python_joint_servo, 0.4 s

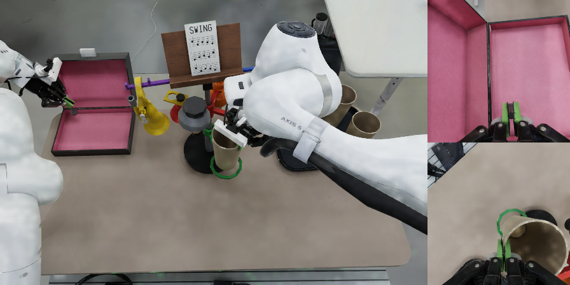R joints 35 -6 -3 -108 13 104 -110, 432 -78 292, -8 22 -97, 63 77 12, 5. L joints -7 50 43 -61 -58 86 123, 725 496 118, 1 -50 -87, -100 -1 0, 9. Camera -1 -8 982, 54 0 -84, -2 -100 -1
right.servo_j([0.616, -0.106, -0.056, -1.880, 0.227, 1.823, -1.927])
right.gripper.move(0.005)
left.servo_j([-0.120, 0.878, 0.750, -1.063, -1.021, 1.502, 2.138])
left.gripper.move(0.009)

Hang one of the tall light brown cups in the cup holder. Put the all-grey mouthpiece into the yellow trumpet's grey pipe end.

right.servo_j([0.604, -0.057, -0.062, -1.898, 0.262, 1.835, -1.964])
right.gripper.move(0.000)
left.gripper.move(0.000)
